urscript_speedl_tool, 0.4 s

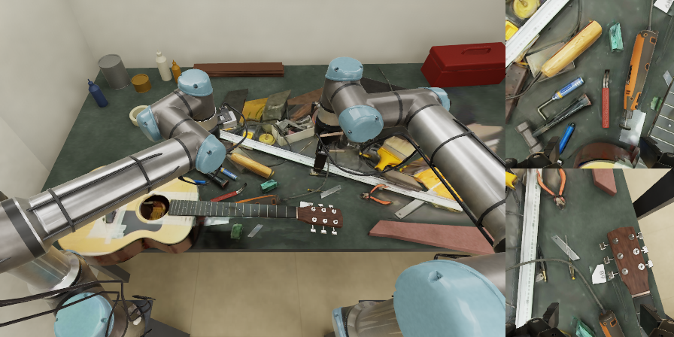R 186 707 510, -3 100 -8, -31 -9 -95, 88. L -146 741 546, 0 100 0, 36 0 -93, 87. Camera 954, -2 83 56, 100 2 0

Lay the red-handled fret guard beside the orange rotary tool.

halt
